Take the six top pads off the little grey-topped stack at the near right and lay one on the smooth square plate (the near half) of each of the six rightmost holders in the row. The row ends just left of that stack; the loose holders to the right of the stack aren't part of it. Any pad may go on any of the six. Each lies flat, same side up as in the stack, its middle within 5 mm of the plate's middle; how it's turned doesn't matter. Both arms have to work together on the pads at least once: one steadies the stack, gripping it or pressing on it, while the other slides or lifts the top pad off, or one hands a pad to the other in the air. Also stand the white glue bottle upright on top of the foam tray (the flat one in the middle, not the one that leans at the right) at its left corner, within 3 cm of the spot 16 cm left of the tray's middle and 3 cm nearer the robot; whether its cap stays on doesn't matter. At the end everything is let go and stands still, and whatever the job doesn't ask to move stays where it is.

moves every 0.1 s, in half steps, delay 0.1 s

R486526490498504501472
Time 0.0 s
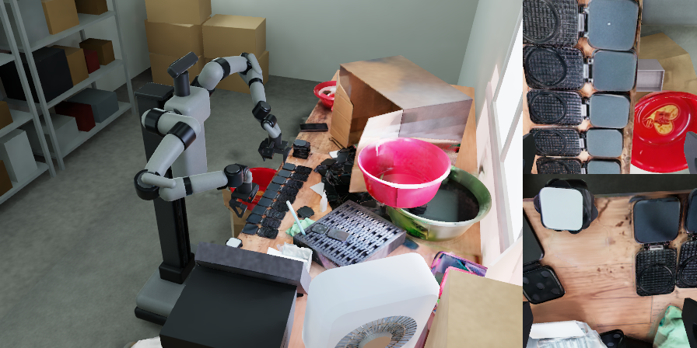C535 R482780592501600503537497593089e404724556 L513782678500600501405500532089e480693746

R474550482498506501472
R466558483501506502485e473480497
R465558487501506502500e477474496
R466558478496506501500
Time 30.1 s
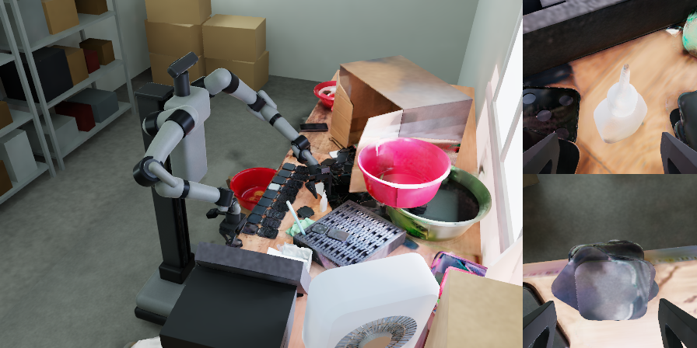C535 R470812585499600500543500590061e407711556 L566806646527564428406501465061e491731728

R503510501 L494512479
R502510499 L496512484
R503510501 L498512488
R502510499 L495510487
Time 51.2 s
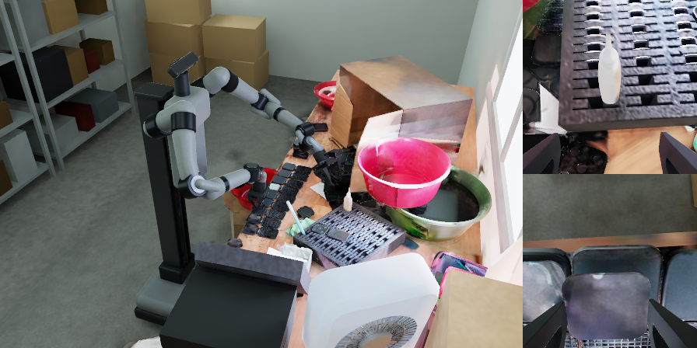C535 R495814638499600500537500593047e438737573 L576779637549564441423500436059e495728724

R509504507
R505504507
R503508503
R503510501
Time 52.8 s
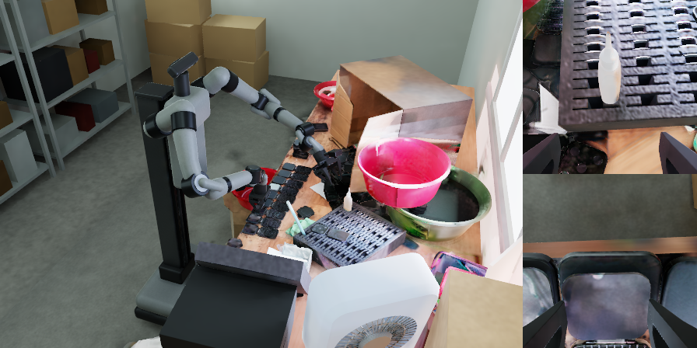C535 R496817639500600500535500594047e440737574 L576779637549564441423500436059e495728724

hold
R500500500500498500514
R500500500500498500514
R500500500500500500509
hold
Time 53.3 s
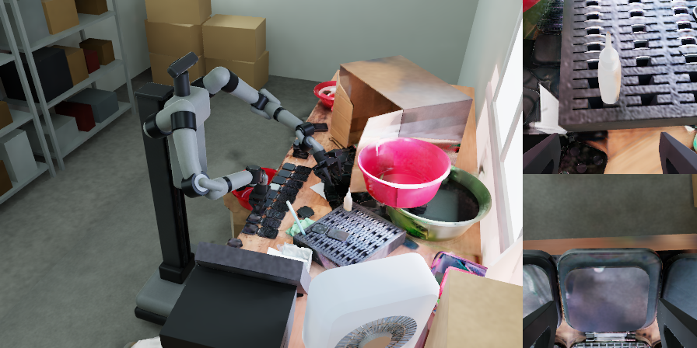C535 R496817639500600500535500594059e440737574 L576779637549564441423500436059e495728724

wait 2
R497482499
R496466495
R495466485
R494478472
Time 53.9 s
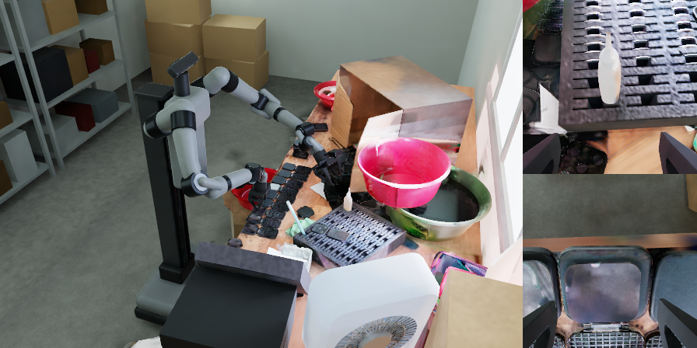C535 R496814640500600502534498594060e440735573 L576779637549564441423500436059e495728724

R481490447496506501500
R473494431496508501500
R469498422498510501500
R482498449498508501500
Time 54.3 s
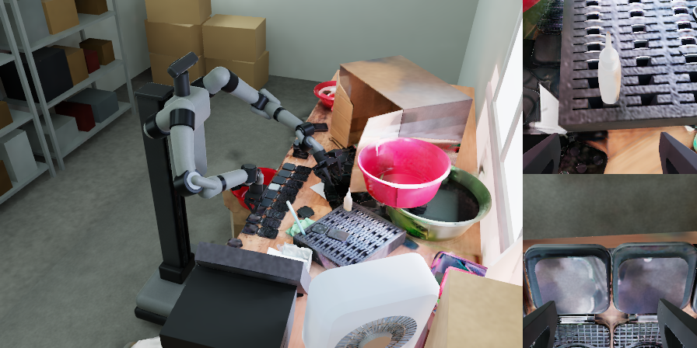C535 R491812630500600500537500593060e435730568 L576779637549564441423500436059e495728724

R482496451498506501500
R478492444500506500500
R472496423499510498500
R482498445497506499500
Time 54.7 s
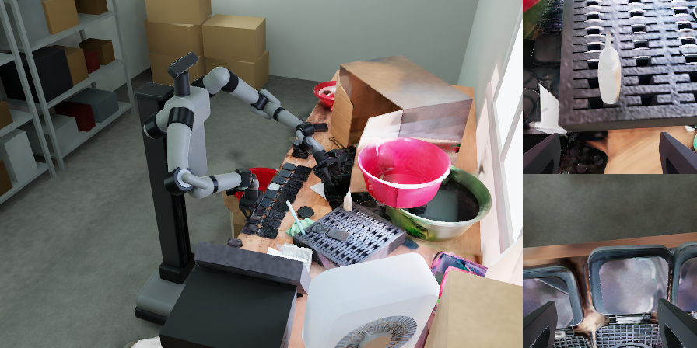C535 R487811620500600500541500591060e428724563 L576779637549564441423500436059e495728724

R480496450498504501500
R478492446500506500500
R472494423497508499500
R482496445
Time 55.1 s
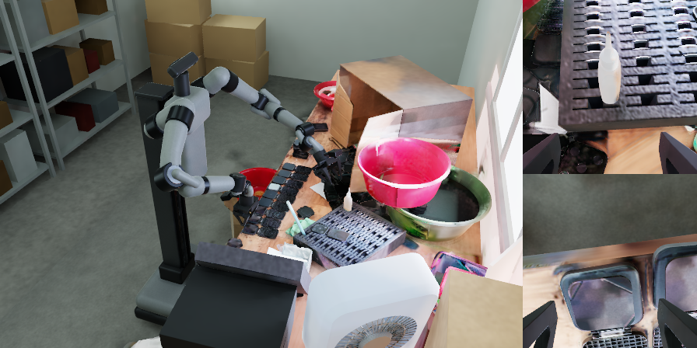C535 R481811610499600500545500589060e421718559 L576779637549564441423500436059e495728724

R482494449500504500500
R479492444499506498500
R474494429497508499500
R481496447
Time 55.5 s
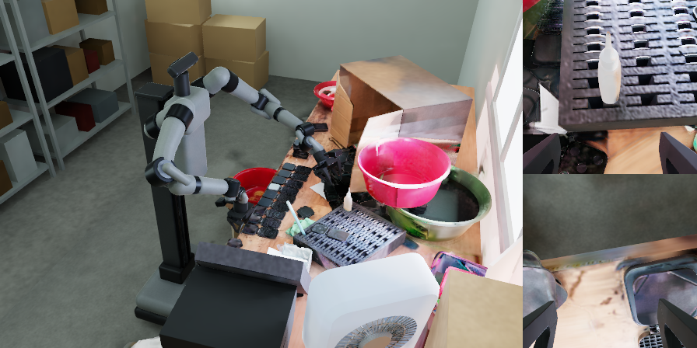C535 R477811601499600501549500587060e416712557 L576779637549564441423500436059e495728724

R487494458497504499500
R490494461
R489496459
R492496467497502499500
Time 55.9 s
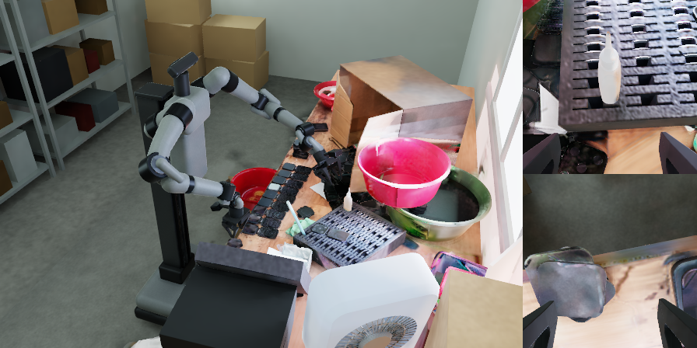C535 R473810593499600501552500586060e412707557 L576779637549564441423500436059e495728724

R496496472
R497496475
R499496479497502499500
R497496480
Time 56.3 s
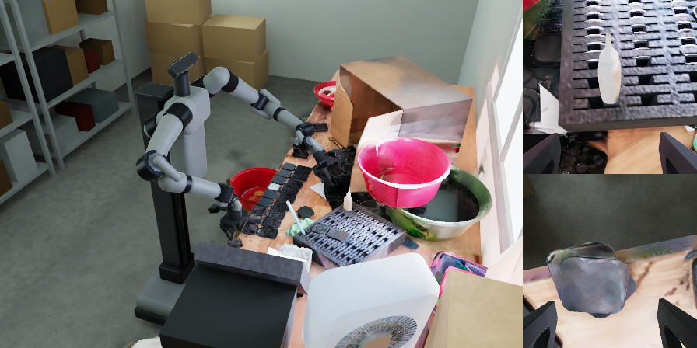C535 R472810589500600501552499585060e410705556 L576779637549564441423500436059e495728724

R499498481
R499498481
R499496481
R498496484
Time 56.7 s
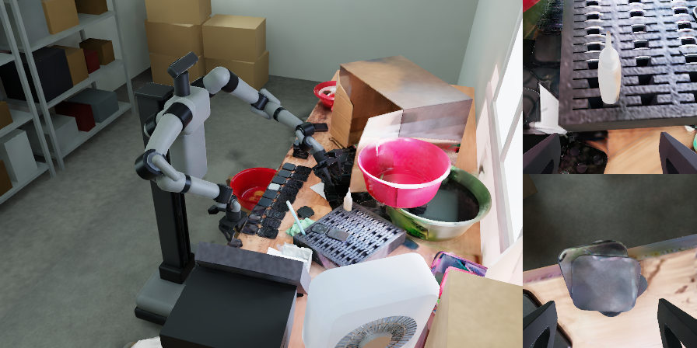C535 R471810587500600501553500585060e409704556 L576779637549564441423500436059e495728724

R502496487
R503498490
R503498490
R503498490
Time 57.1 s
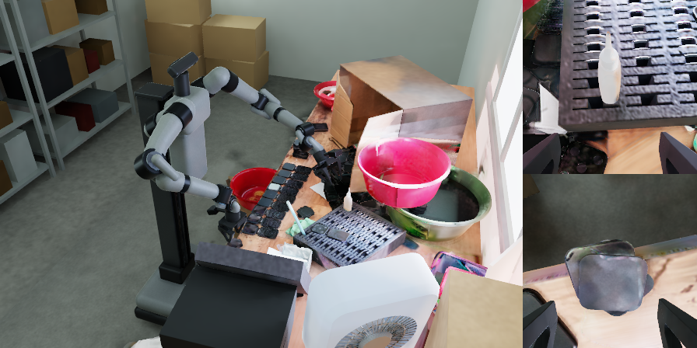C535 R470810586500600501553500585060e409704556 L576779637549564441423500436059e495728724

R502498493
hold
hold
hold
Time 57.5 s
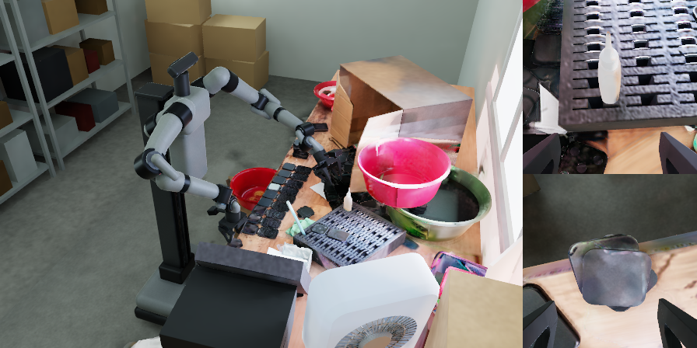C535 R470810585500600500553500585060e409704556 L576779637549564441423500436059e495728724

hold
R501514504501510502500
R505524507501516502500
R505528513503516501500
R497522516503512501500
R495518510501508502500
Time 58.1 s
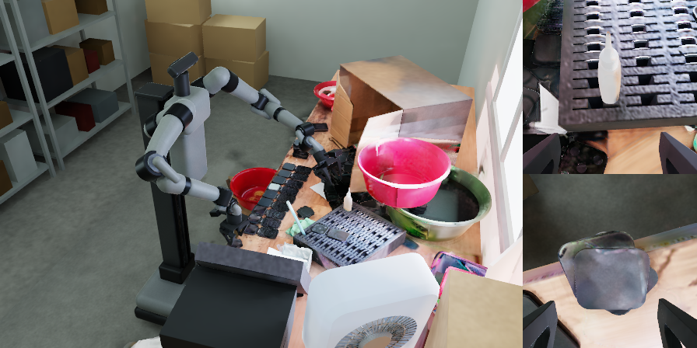C535 R472813585501600500559500581060e409706556 L576779637549564441423500436059e495728724

R495518508
R495518508
R494516506
R496514506
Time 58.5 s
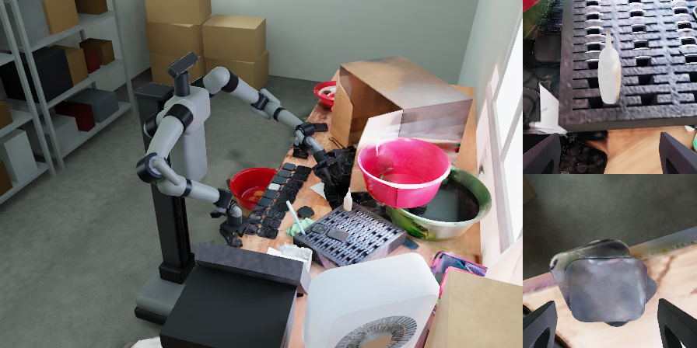C535 R472815585501600500561499579060e410708556 L576779637549564441423500436059e495728724

R497516503
R498516505
R498510505
R498506505
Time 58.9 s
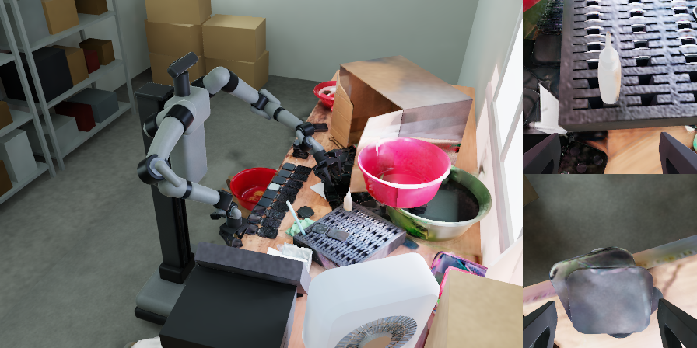C535 R471817585500600500561500579060e410709557 L576779637549564441423500436059e495728724

R498504505
R498504505
R498504505
R498504505
R498504505
hold
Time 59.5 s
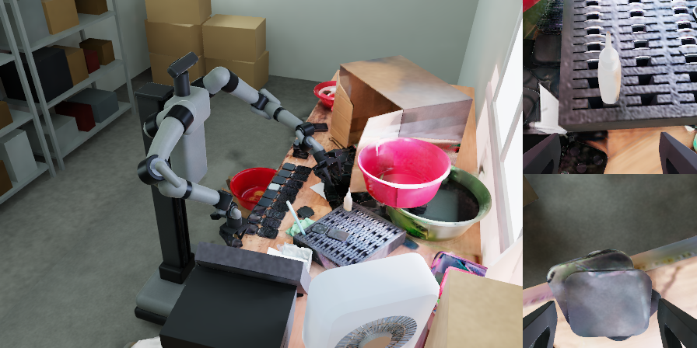C535 R472817586500600500562500579060e410710557 L576779637549564441423500436059e495728724

hold
hold
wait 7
R499500498500500500483
R500500500500500500483
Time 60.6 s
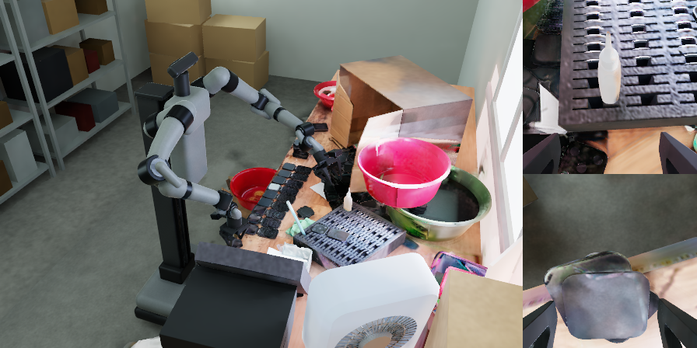C535 R472818586500600500562500579060e411710557 L576779637549564441423500436059e495728724

R500500500500500500492
hold
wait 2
R501484502500500500507
R501466504
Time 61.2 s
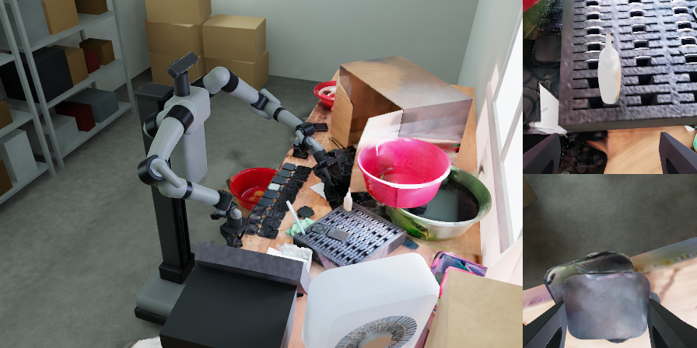C535 R471818586500600500562500579047e410710557 L576779637549564441423500436059e495728724

R507466508500496500500
R509476512500494500500
R516490539500484500500
R527494567502476499500
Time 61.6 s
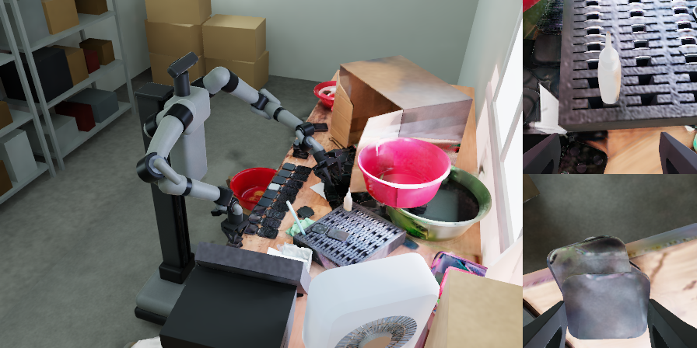C535 R473813586500600499561501580047e410707556 L576779637549564441423500436059e495728724

R535496579504472499500
R522496549502482499500
R523494545500482500500
R525496551498478501500
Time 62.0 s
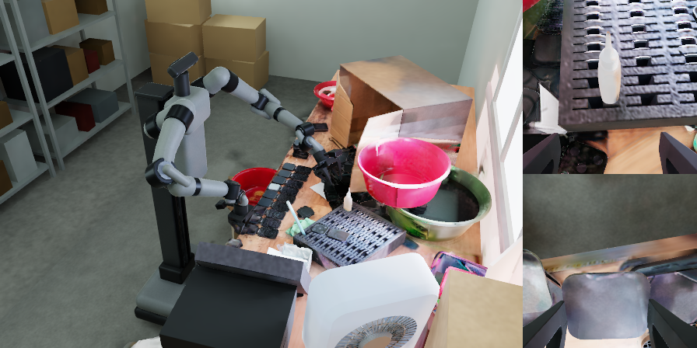C535 R478813600500600501547499588047e417714558 L576779637549564441423500436059e495728724

R535496572502474499500
R522496549502482499500
R521498541500492500500e521532511
R524500549e525540516
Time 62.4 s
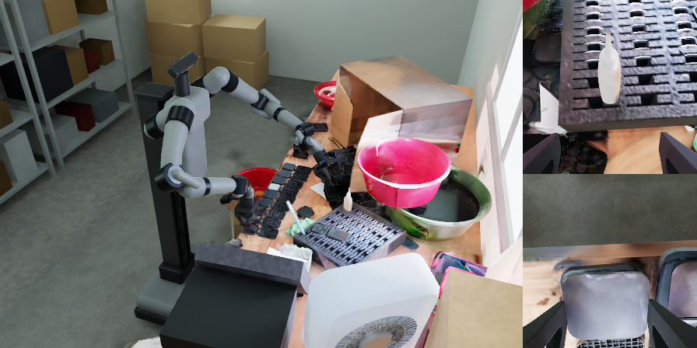C535 R483812611500600502536498593047e423719560 L576779637549564441423500436059e495728724

R531500574
R519500553
R517500547
R520502554
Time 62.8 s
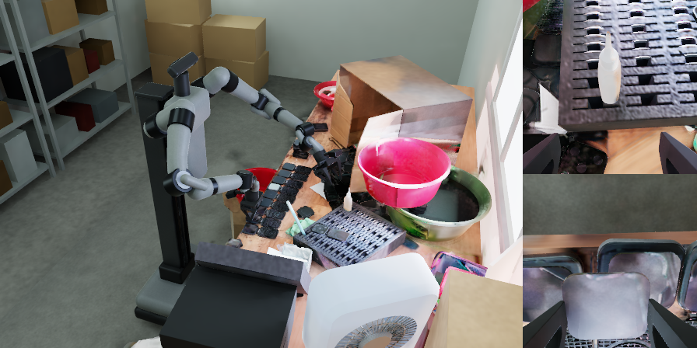C535 R488812620501600500534499594047e428726563 L576779637549564441423500436059e495728724

R528500577
R516498556
R516500550
R520504554
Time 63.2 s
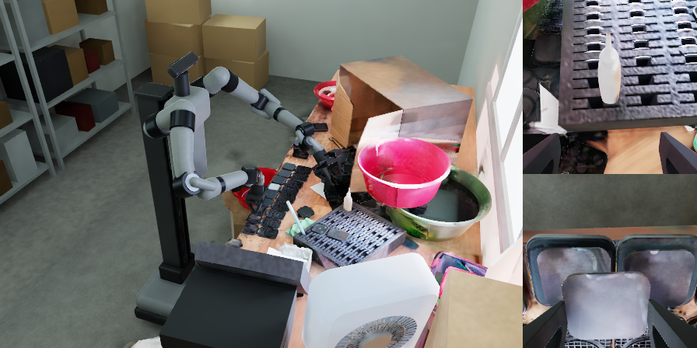C535 R494812631501600500534500594047e435733569 L576779637549564441423500436059e495728724

R526500576
R515496554
R516500545
R518504543
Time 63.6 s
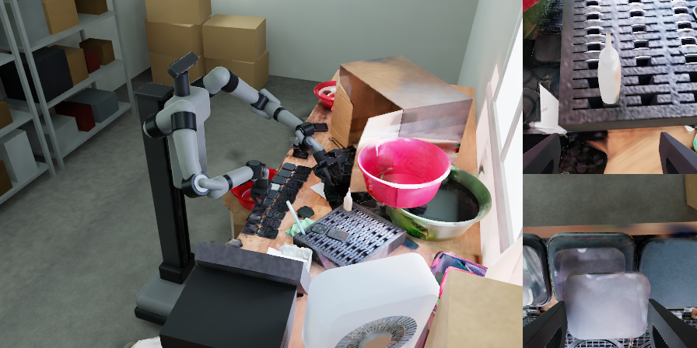C535 R498812642501600500534500594047e441738575 L576779637549564441423500436059e495728724

R517502553
R515498546e534496528
R512502532e531488521
R512496517
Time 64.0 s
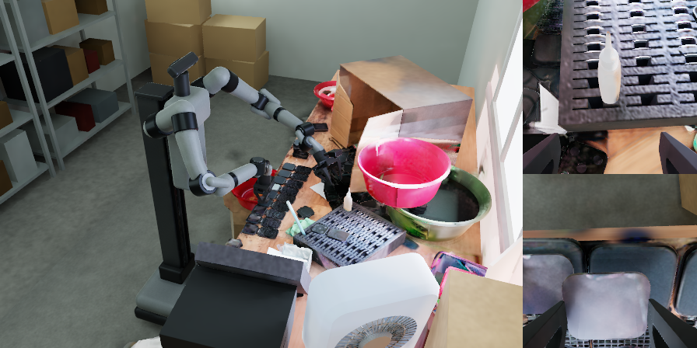C535 R501813650500600500535500594047e446740581 L576779637549564441423500436059e495728724

R512500515
R507508514
R508510510e516490509
R503508509e513488506
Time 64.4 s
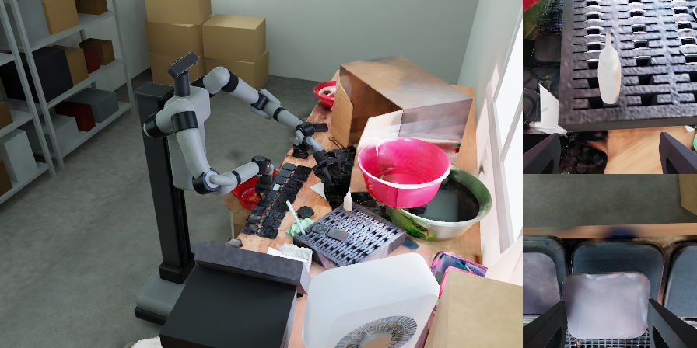C535 R502814652500600499534501594047e449740583 L576779637549564441423500436059e495728724

R504506505
R504506505
R505506502
R503508503
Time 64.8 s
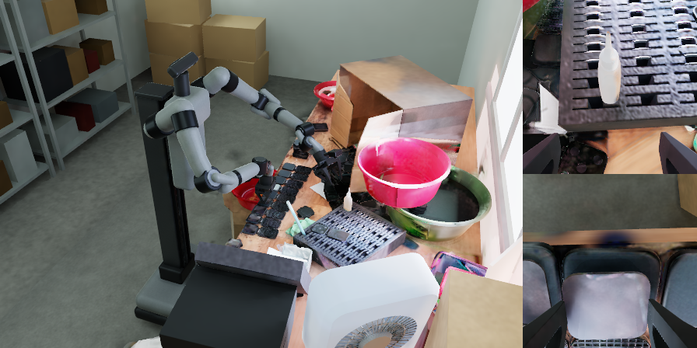C535 R502816653499600499534501594047e450739584 L576779637549564441423500436059e495728724

R501508504
R500504506e507492502
R499502504e506490500
hold
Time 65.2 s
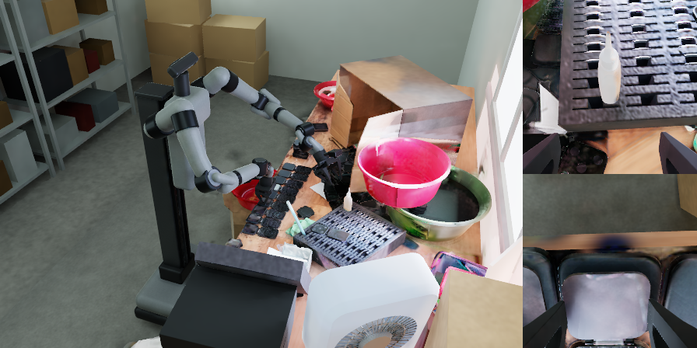C535 R502818653499600499534501594047e450739584 L576779637549564441423500436059e495728724

R505496502
R503498503
hold
hold
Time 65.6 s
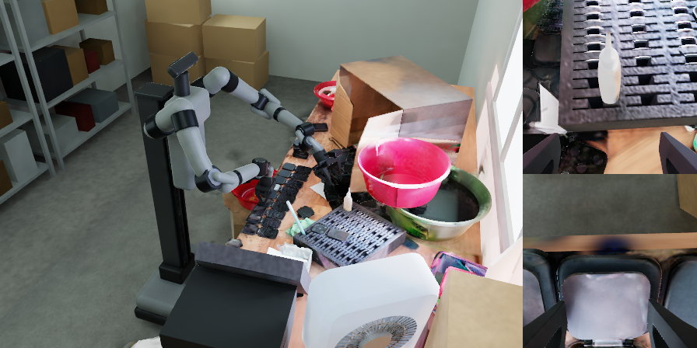C535 R502818653500600500534501594047e451738584 L576779637549564441423500436059e495728724

hold
hold
hold
R500500500500500500516
R500500500500500500516
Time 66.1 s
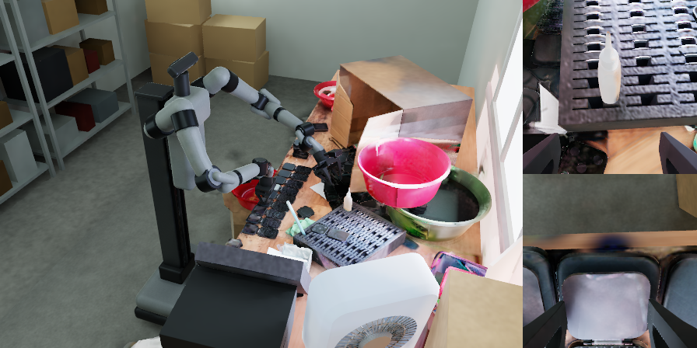C535 R502818653500600500534500594050e451738584 L576779637549564441423500436059e495728724

R500500500500500500510
hold
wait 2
R499482498
R499464496
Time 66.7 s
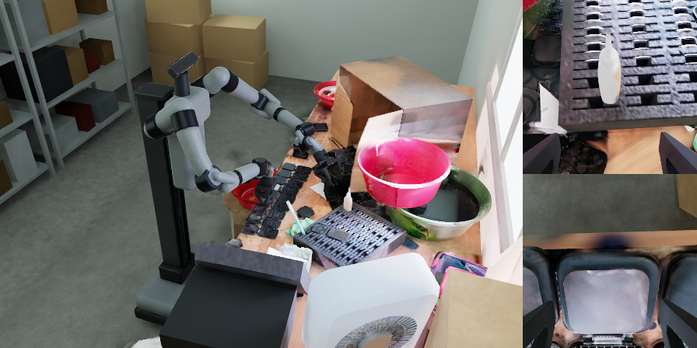C535 R502817654500600500534500594062e451738584 L576779637549564441423500436059e495728724

R495468487
R494480477
R480492450
R471494432496502501500
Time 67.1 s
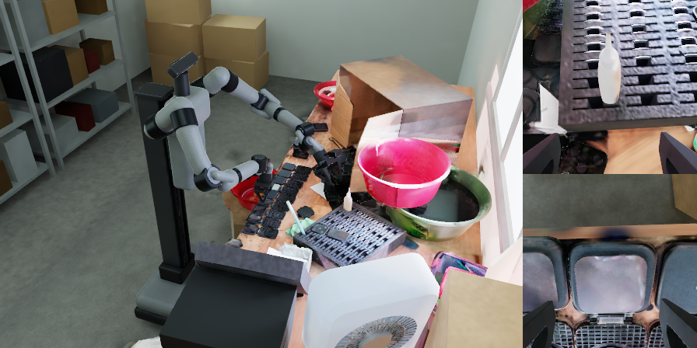C535 R501812652500600501534499594062e450735581 L576779637549564441423500436059e495728724

R469500426
R468502431
R465498434500500500500
R463500433
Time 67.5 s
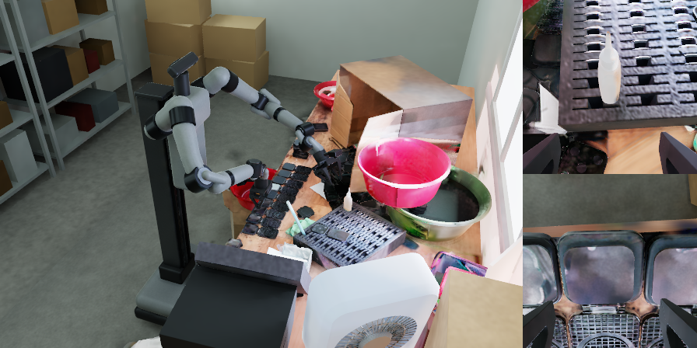C535 R497811640500600500536500593062e444730573 L576779637549564441423500436059e495728724

R463502428
R464500430498500501500
R465498432
R465500432
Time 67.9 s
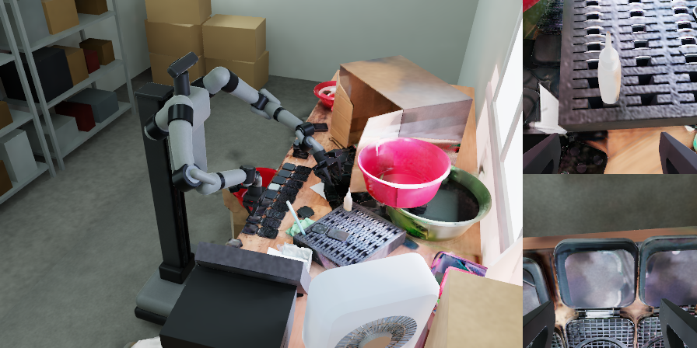C535 R490811626500600501538499593062e434722565 L576779637549564441423500436059e495728724

R464500430498500501500
R465500432
R465498432
R464498430
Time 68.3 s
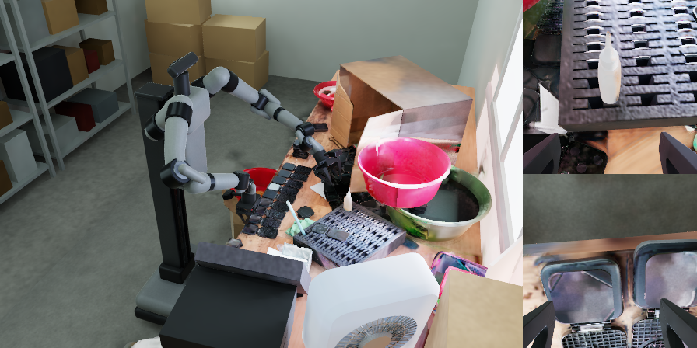C535 R484810613500600501539499592062e426715561 L576779637549564441423500436059e495728724

R464498430496500501500
R464500430
R464498436
R465498440
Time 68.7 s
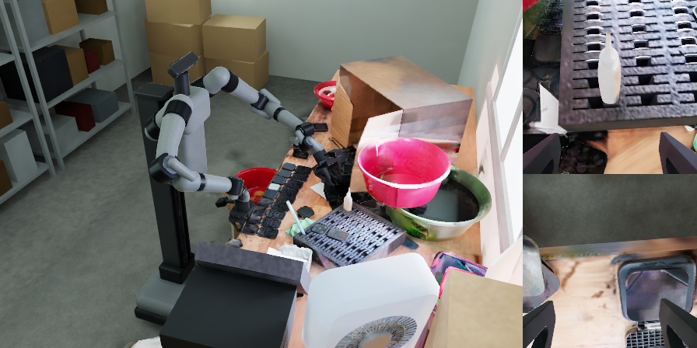C535 R478810600500600501539500592062e419709558 L576779637549564441423500436059e495728724

R476500458498500501500e470488494
R479500467e475494496
R479502471
R475504473
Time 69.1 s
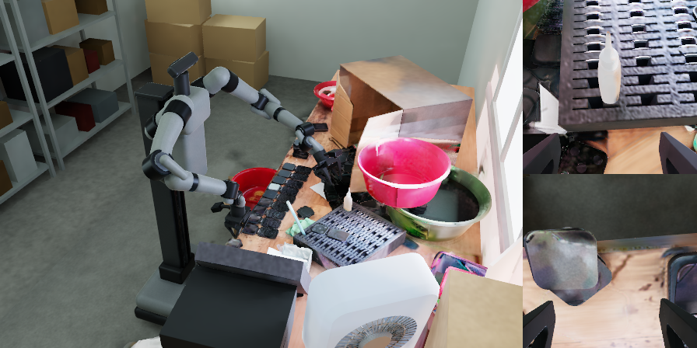C535 R475809591501600500540500592062e414705557 L576779637549564441423500436059e495728724

R478504476
R482502481
R486502484
R488504485
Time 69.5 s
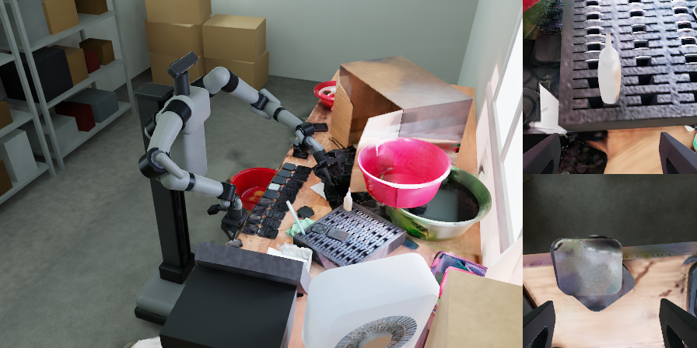C535 R472809588500600501540499592062e412703557 L576779637549564441423500436059e495728724

R490502484
R490502484
R490502484
R491502486
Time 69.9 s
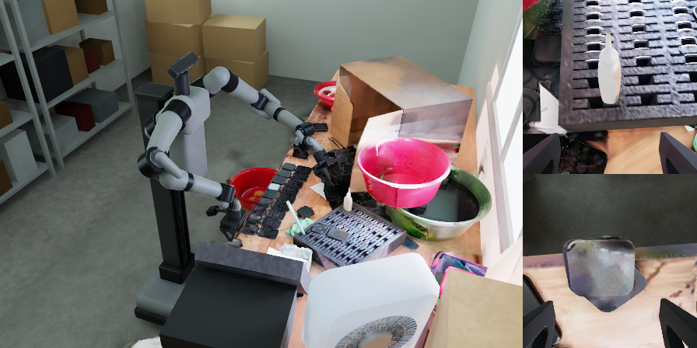C535 R471809586500600501540499592062e411703557 L576779637549564441423500436059e495728724

R491502488
R493502492
R494502494
R494502496
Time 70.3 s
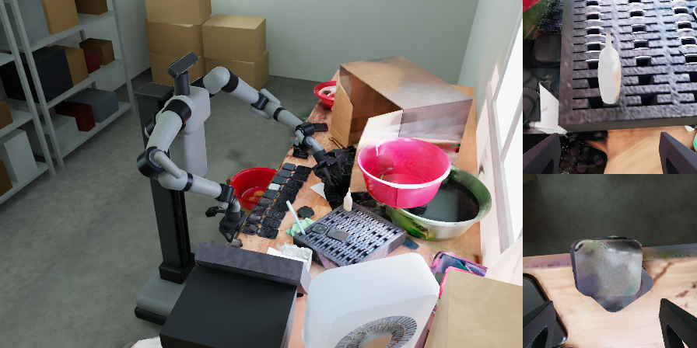C535 R470809585500600501540499592062e411702557 L576779637549564441423500436059e495728724

R494502496
R495502498
R497502499
hold
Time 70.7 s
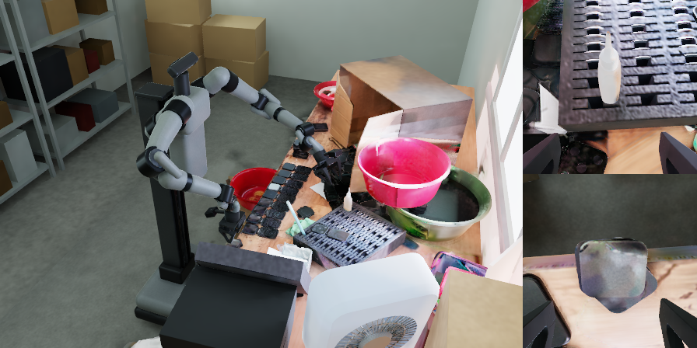C535 R470809585500600500539500592062e411702557 L576779637549564441423500436059e495728724

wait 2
R499514503
R498526507500502500500
R498530511
R502524512
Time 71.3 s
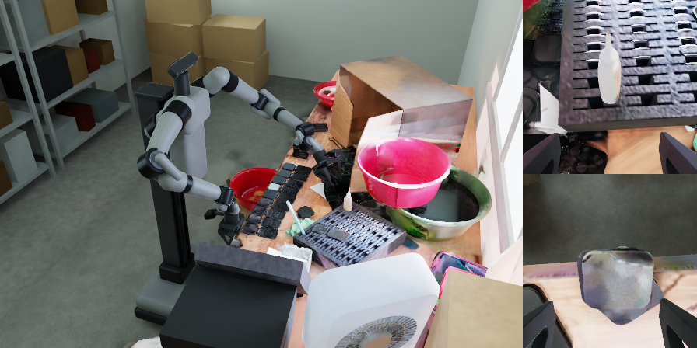C535 R469812584499600499539501592062e411704557 L576779637549564441423500436059e495728724

R503518509
R502514506
R503512503
R503512503
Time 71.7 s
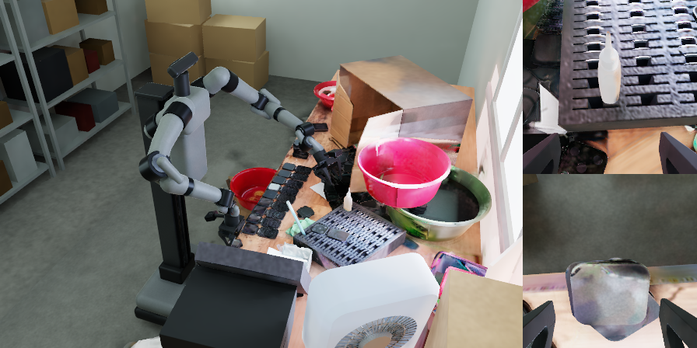C535 R469815586499600500539501592062e412707557 L576779637549564441423500436059e495728724

R504512505
R504510505
R501510504
R503506501
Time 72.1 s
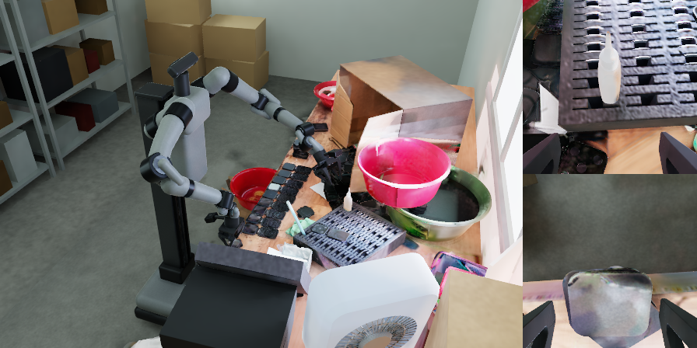C535 R469818586499600500539501592062e413708557 L576779637549564441423500436059e495728724

R503504503
R503502503
R503502503
hold
R503500503
